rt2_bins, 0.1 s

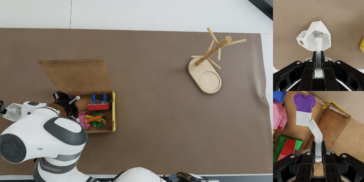R 515 271 118, 37 4 -93, 79 51 34, 12. L 464 543 160, -31 -1 -95, 0 -100 1, 13. Camera 462 0 751, 15 -2 -99, 1 -100 2

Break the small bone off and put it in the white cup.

0 128 128 122 128 128 128 254 128 128 121 128 128 128 255
